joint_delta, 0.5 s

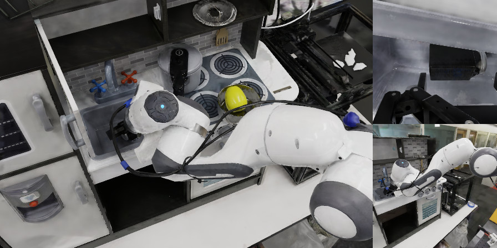R joints 21 35 7 -89 -31 156 37, 747 372 492, 58 13 -81, -21 98 1, 88. Camera 58 501 1399, 55 -25 -80, -41 -91 0

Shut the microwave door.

R571299455305364492702460
